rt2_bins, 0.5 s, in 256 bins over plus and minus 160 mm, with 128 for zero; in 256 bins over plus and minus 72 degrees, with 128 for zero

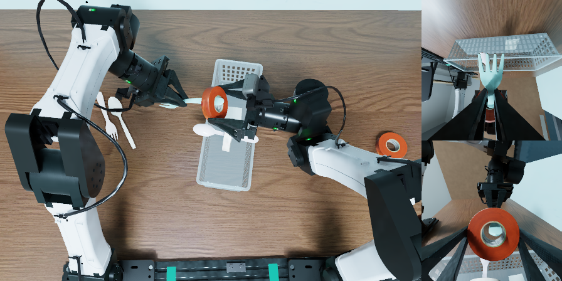R 344 8 205, 24 97 -6, 97 -24 -3, 74. L 367 86 181, -19 -71 -68, 97 -24 -2, 13. Camera 54 25 792, 34 0 -94, 0 -100 0

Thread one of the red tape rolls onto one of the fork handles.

0 136 155 110 128 128 128 117 129 128 128 128 128 128 255
